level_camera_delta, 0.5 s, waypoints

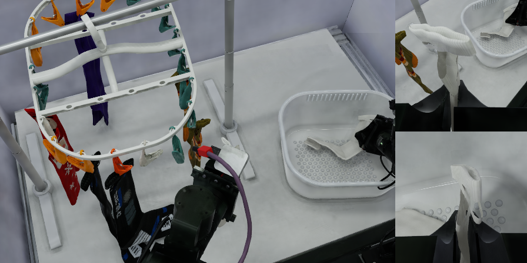R 468 1031 649, -13 49 86, 94 33 -5, 4. L 60 700 355, 44 21 87, 89 0 -45, 4. Camera 1097, 0 84 54, 100 0 0

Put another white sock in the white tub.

R501506496497499499496 L500500500500500500496
